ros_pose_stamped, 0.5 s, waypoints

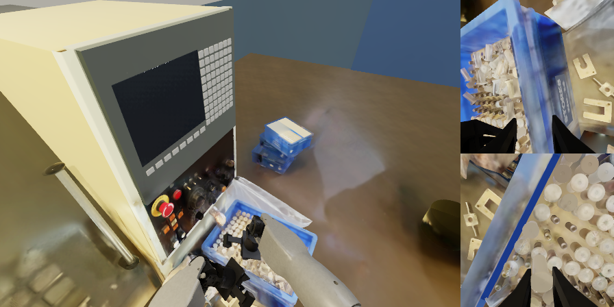R 568 23 176, 1 25 -97, 100 -6 0, 19. L 453 33 230, 16 -57 -81, -61 59 -53, 32. Base. Camera 155 61 1049, 76 1 -65, -1 -100 -3
right_pose: {position: {x: 0.5684, y: 0.0234, z: 0.1757}, orientation: {x: -0.721, y: -0.681, z: -0.091, w: 0.089}}
right_gripper: {position: 0.0186}
left_pose: {position: {x: 0.4532, y: 0.0333, z: 0.2298}, orientation: {x: 0.334, y: -0.890, z: 0.309, w: 0.027}}
left_gripper: {position: 0.0316}
base: {forward: 0.0000, left: 0.0000, turn_left: 0.000}

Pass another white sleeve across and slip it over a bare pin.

right_pose: {position: {x: 0.5753, y: 0.0353, z: 0.1725}, orientation: {x: -0.711, y: -0.694, z: -0.080, w: 0.081}}
right_gripper: {position: 0.0130}
left_pose: {position: {x: 0.4510, y: 0.0421, z: 0.2300}, orientation: {x: 0.323, y: -0.897, z: 0.303, w: 0.010}}
left_gripper: {position: 0.0323}
